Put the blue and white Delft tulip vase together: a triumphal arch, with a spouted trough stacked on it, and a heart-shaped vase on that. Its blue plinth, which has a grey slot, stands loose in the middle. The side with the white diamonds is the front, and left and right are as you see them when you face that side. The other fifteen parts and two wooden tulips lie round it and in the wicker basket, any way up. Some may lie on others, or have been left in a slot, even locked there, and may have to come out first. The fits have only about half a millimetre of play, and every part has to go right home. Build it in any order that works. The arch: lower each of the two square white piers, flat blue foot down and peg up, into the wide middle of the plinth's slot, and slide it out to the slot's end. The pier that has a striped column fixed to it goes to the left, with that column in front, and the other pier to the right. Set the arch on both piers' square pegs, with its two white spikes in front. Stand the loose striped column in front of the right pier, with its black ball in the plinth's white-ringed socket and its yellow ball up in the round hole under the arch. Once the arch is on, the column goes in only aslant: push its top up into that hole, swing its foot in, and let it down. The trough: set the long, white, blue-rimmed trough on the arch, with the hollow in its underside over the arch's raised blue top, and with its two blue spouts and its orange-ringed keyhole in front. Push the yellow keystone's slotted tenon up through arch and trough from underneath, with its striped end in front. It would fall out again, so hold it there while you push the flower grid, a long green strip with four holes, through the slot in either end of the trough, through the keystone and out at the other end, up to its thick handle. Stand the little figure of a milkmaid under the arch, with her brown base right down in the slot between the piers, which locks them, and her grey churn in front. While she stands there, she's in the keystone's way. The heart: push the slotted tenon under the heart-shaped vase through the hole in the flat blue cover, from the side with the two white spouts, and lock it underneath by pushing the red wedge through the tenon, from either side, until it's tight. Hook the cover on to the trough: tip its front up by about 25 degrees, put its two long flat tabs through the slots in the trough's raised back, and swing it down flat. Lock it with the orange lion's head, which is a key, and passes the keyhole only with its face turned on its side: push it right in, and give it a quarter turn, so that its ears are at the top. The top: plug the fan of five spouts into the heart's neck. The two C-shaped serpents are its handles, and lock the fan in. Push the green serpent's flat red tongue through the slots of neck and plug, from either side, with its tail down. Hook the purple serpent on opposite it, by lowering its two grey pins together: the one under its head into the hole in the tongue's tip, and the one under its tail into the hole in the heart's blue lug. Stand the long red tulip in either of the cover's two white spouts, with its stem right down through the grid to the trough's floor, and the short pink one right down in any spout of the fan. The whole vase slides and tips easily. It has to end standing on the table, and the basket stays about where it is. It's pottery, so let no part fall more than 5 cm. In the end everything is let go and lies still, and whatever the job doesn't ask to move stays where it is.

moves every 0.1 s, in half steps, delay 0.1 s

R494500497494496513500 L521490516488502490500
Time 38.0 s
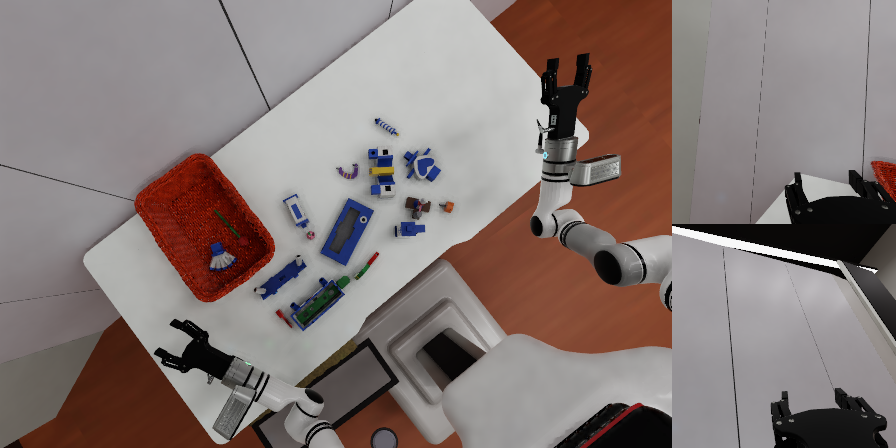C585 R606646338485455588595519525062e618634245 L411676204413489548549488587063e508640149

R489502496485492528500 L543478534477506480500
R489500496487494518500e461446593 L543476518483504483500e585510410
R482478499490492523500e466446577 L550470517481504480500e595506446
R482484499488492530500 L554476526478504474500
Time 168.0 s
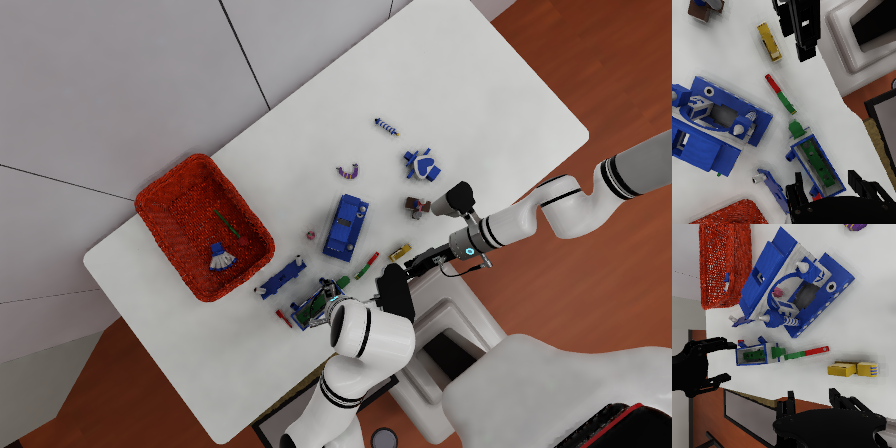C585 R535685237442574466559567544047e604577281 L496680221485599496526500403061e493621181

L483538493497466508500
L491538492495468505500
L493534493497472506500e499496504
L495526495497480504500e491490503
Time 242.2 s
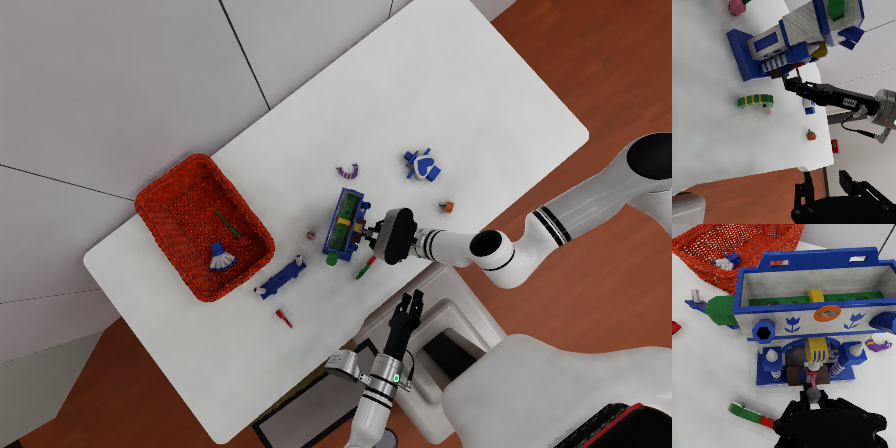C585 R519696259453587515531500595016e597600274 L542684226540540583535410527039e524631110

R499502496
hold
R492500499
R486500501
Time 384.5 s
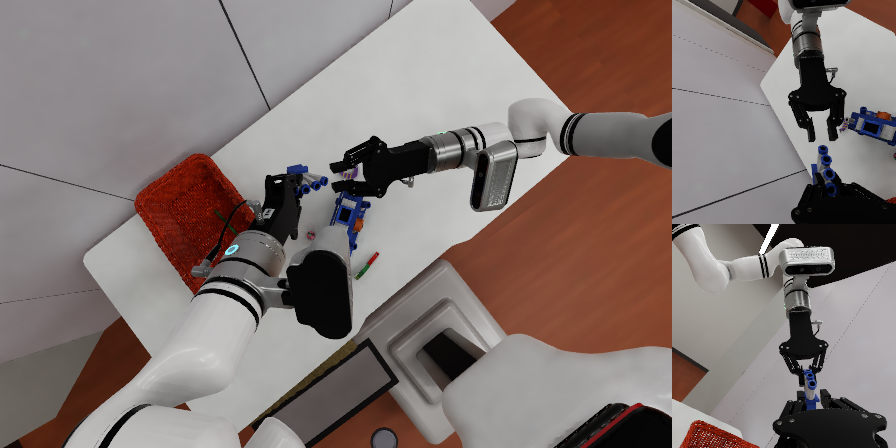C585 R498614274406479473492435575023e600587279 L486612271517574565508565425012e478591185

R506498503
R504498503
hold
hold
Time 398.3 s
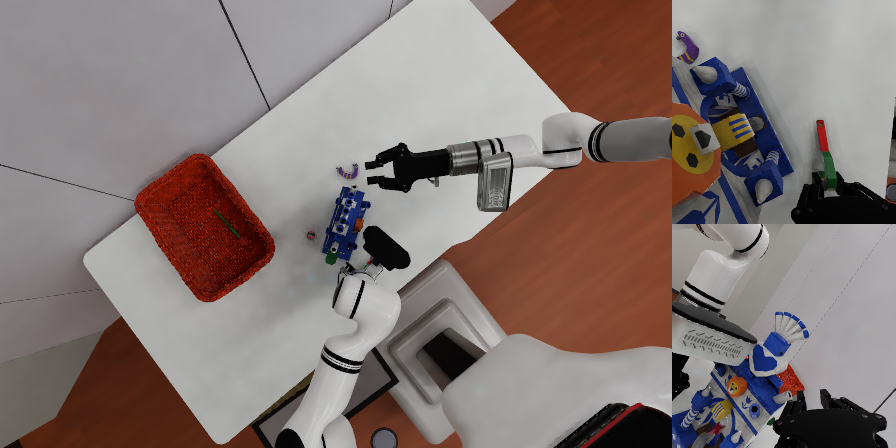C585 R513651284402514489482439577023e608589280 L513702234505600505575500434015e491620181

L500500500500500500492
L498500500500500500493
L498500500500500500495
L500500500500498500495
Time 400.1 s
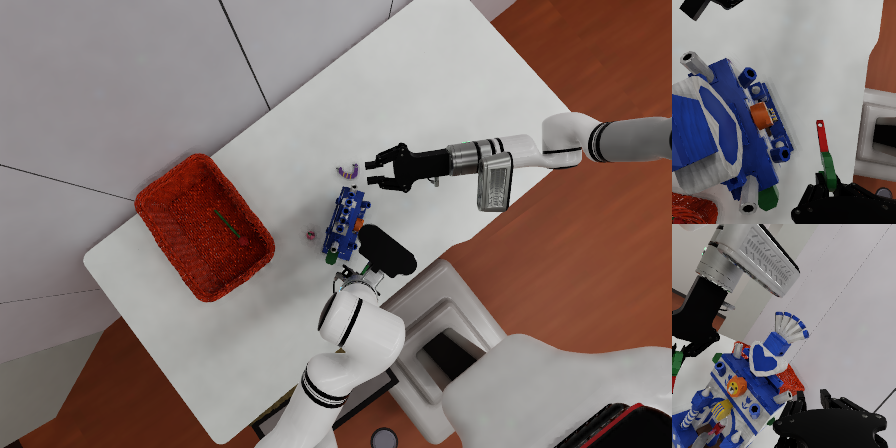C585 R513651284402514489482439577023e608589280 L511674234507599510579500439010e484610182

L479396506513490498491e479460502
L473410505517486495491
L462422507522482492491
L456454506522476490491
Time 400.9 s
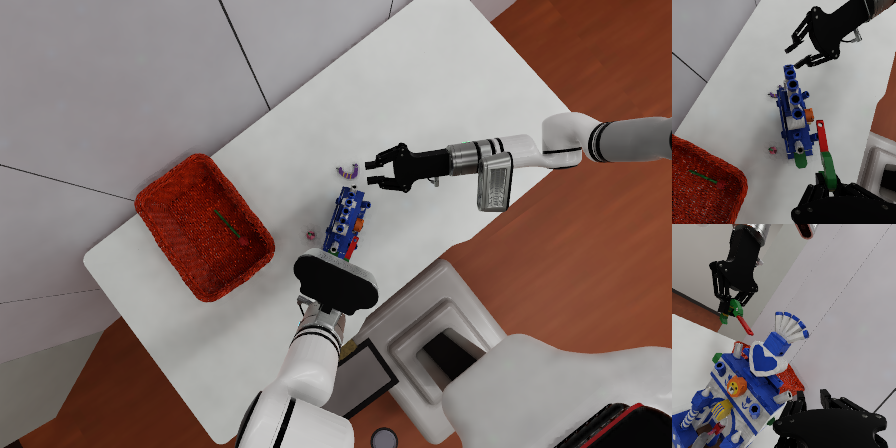C585 R513651284402514489482439577023e608589280 L500649238513592537591503459010e475605169

L471502501514484492491
L483508503507490493491
L493510507505496497491
L496510509505496497491
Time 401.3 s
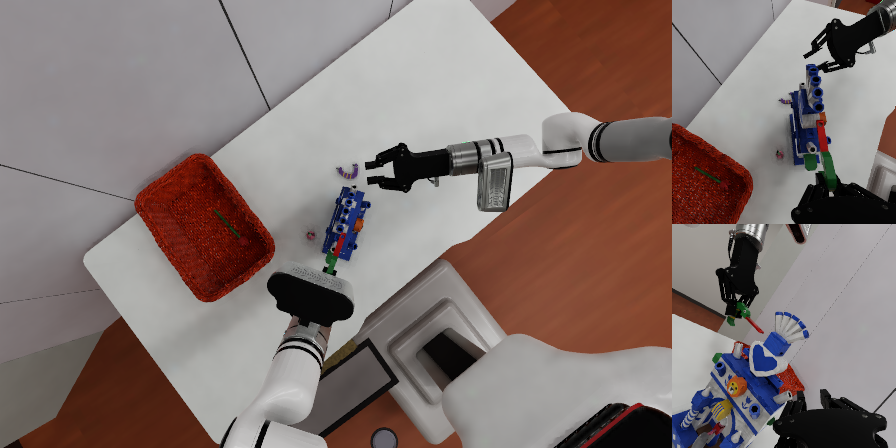C585 R513651284402514489482439577023e608589280 L496650239514589544594502466010e474609164

L498510510505496497491
L498510510503496496491
L499508508
L499504504
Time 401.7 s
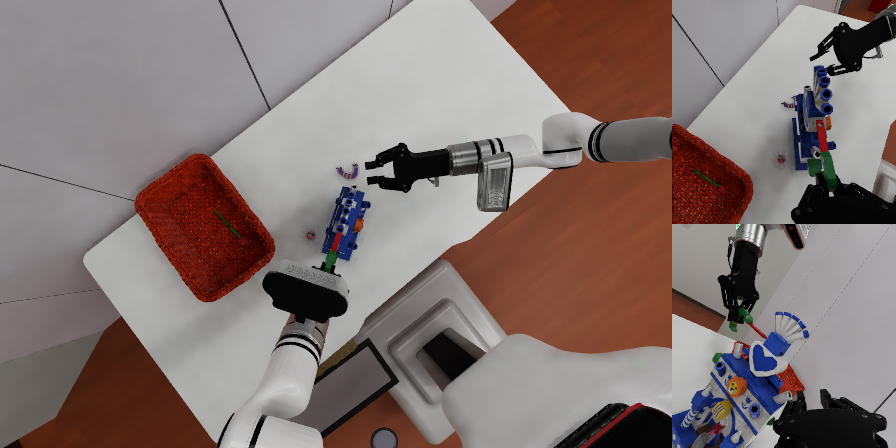C585 R513651284402514489482439577023e608589280 L496652241515587547595501469010e475611162

hold
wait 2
L500502500504500499491
hold
L502504502
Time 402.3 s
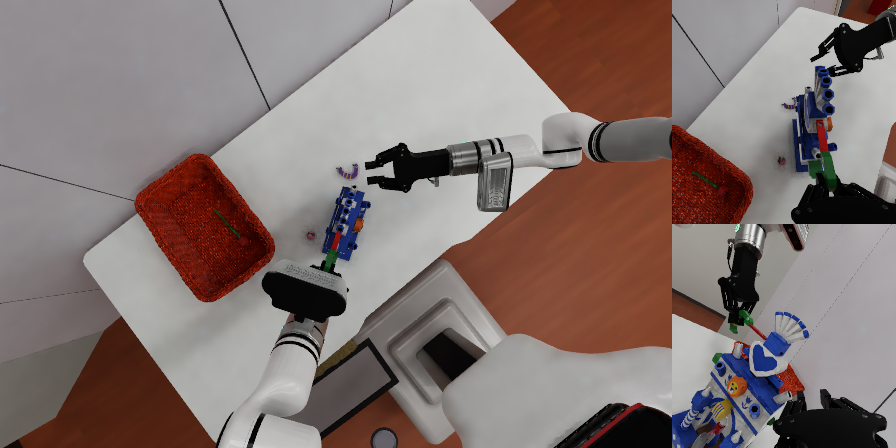C585 R513651284402514489482439577023e608589280 L496652241515587548595501469010e476612162

L503502509
L504500511
L506498513
L505498515
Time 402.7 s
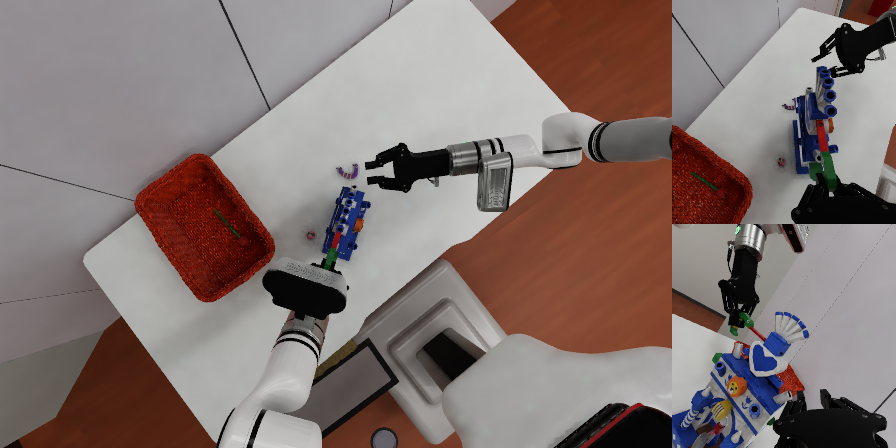C585 R513651284402514489482439577023e608589280 L496653243515586548595500469010e476612162

L505498515
L503500509
hold
hold
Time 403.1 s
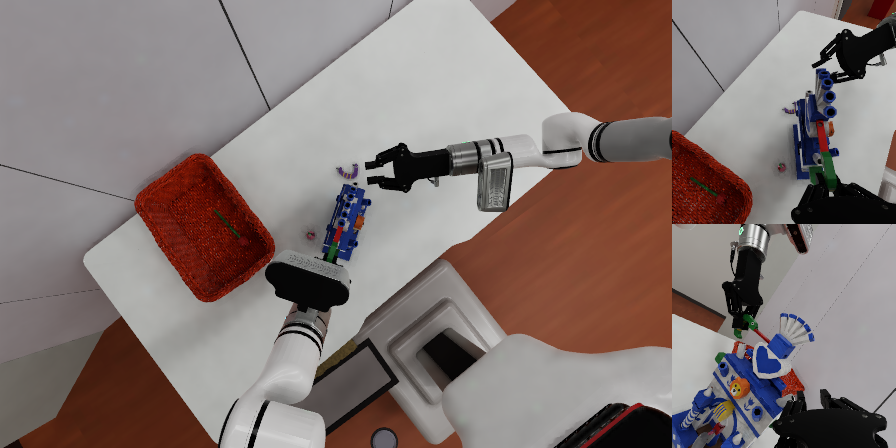C585 R513651284402514489482439577023e608589280 L497652245515586549595501469010e476612164

hold
L499500494
L498500489
L497500485
L495500485
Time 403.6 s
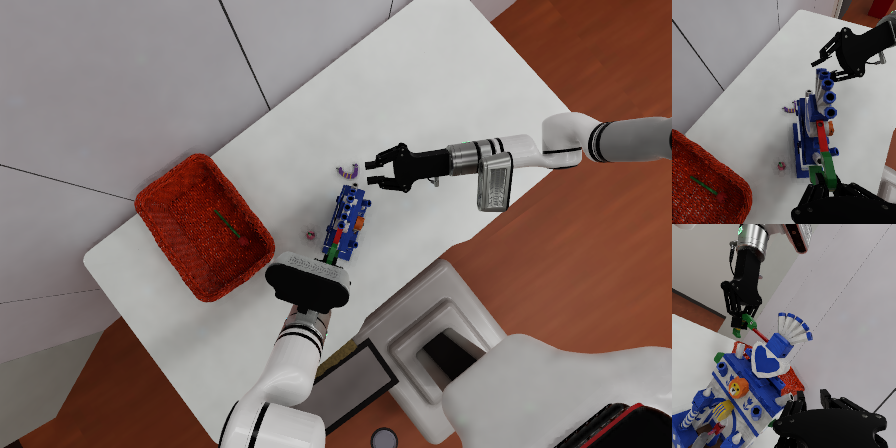C585 R513651284402514489482439577023e608589280 L497653244515586548595501469010e476612163

L496498491
L499496496
L500496498
hold
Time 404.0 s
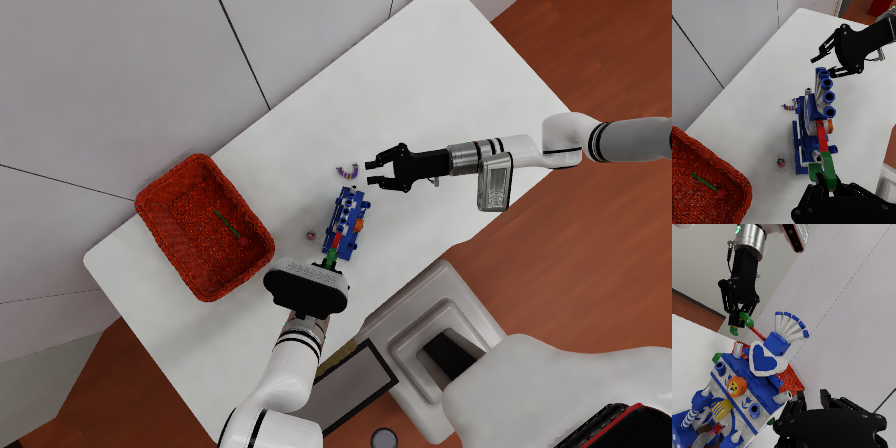C585 R513651284402514489482439577023e608589280 L496653243515586548595501469010e476612162

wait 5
L501500504
L503500509
L502500513
L503500515
L504500509
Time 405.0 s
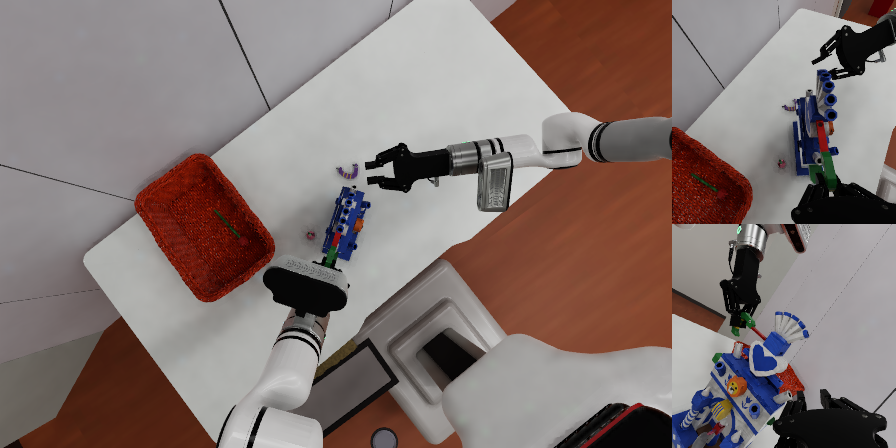C585 R513651284402514489482439577023e608589280 L496653244515586548595500469010e476612163

L503500505
hold
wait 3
L503498507
L502498511
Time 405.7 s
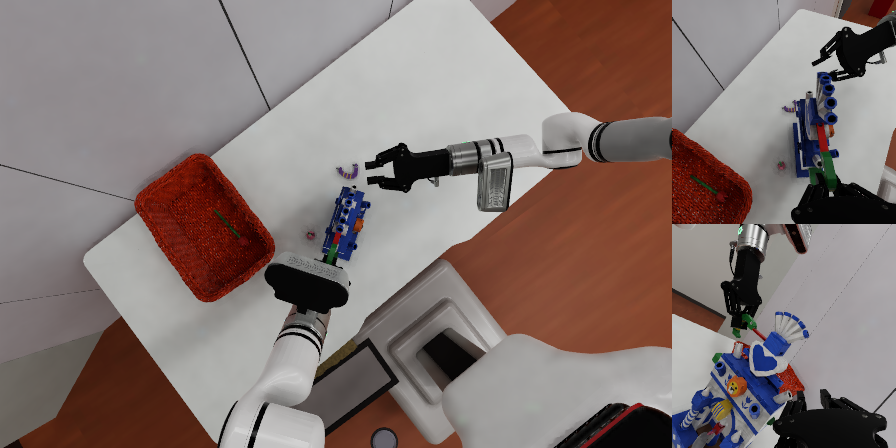C585 R513651284402514489482439577023e608589280 L497653244515586548595501469010e476612164

L504500511
L504500511
L504500511
L504500511
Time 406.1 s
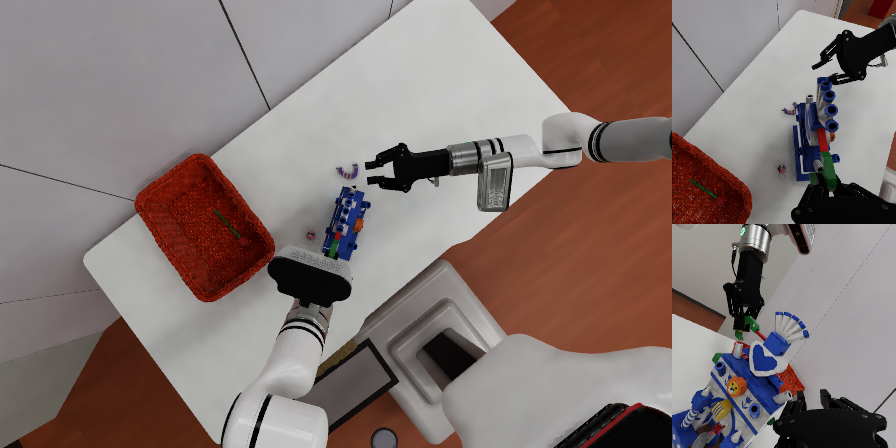C585 R513651284402514489482439577023e608589280 L498653247515586548595501469010e477611166

L503498507
hold
hold
hold
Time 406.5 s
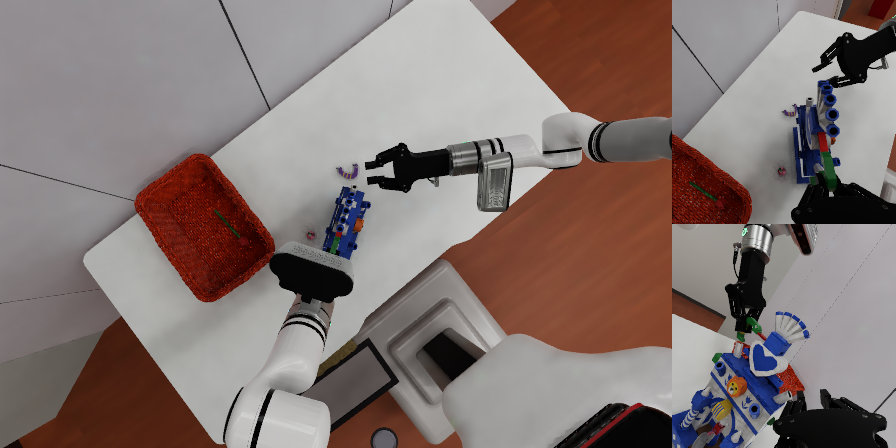C585 R513651284402514489482439577023e608589280 L498652248515586548595501469010e477611167

L501500504
L502500511
L504500513
L504500513
L504500511
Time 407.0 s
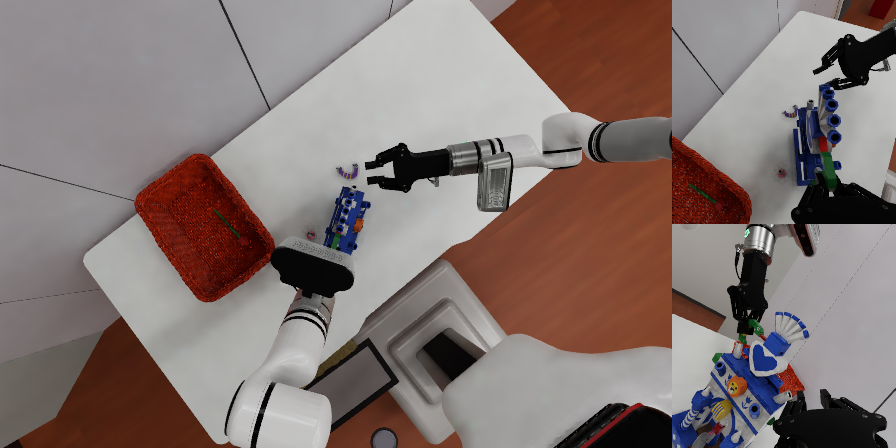C585 R513651284402514489482439577023e608589280 L498653249515586548595501469010e477611168

L504498511
L503498507
L501500504
hold
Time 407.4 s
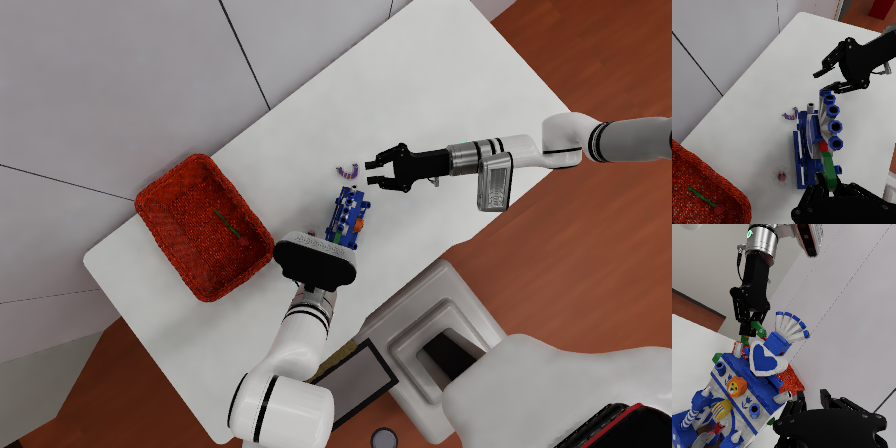C585 R513651284402514489482439577023e608589280 L499652251515586548595500469010e478611169

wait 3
L501500504
L503500509
L502498511
L503498509
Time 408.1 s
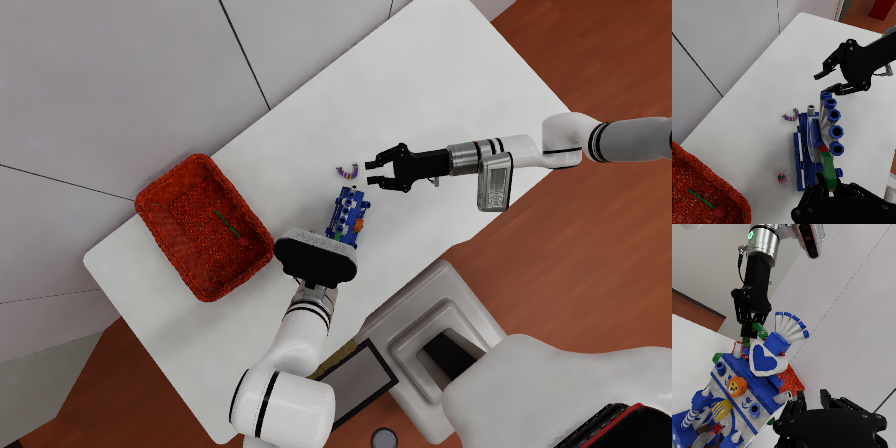C585 R513651284402514489482439577023e608589280 L499653252515586548595500469010e478611170

L504500509
L504500511
L503500507
hold
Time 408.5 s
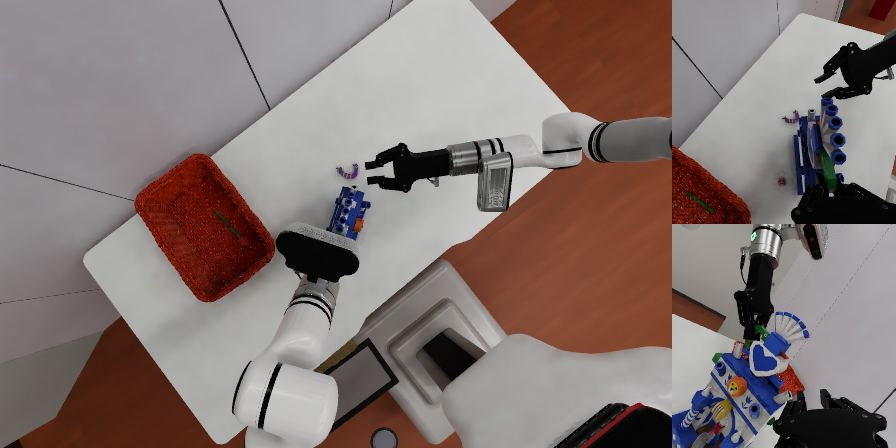C585 R513651284402514489482439577023e608589280 L500653254515586548595501469010e478610172

hold
hold
L500500502
L500500502
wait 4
L500500500502500500519
L500500500502500500519
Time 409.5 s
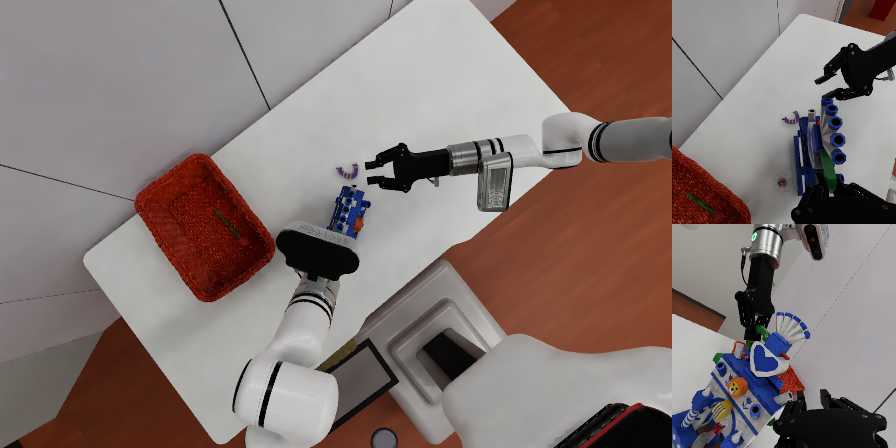C585 R513651284402514489482439577023e608589280 L500652254515586548595501469011e478610172

L500502498500500500515
hold
hold
hold
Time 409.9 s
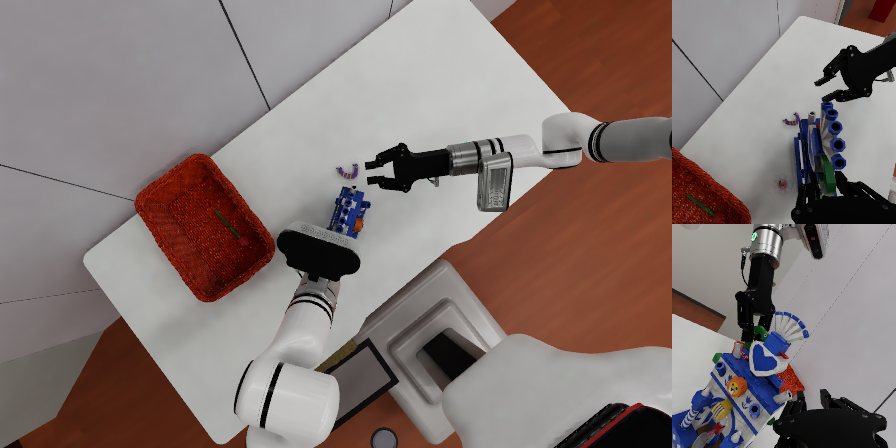C585 R513651284402514489482439577023e608589280 L500652254515586549595501469027e478610172

hold
L497490491
L495478485
L490456478
L489444470
L491464482
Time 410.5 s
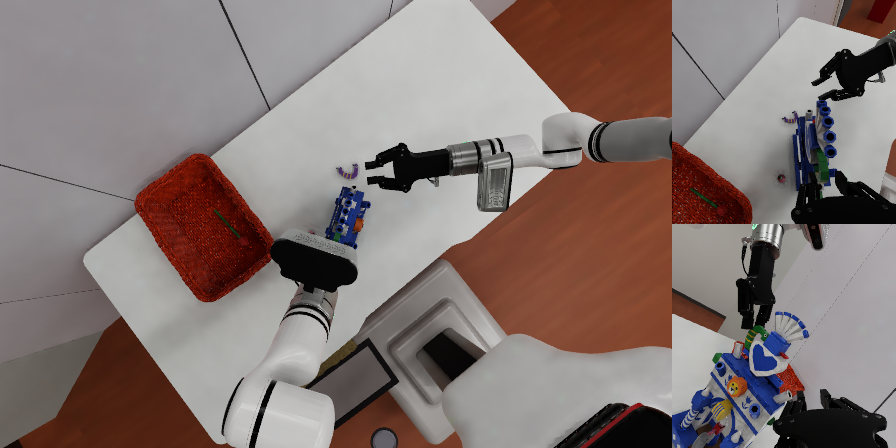C585 R513651284402514489482439577023e608589280 L499647250516586549595500469027e477608171

L495488495
hold
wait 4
R499510504515498497506 L509490494501500484500
R497522506532498494506 L518482489503502470500
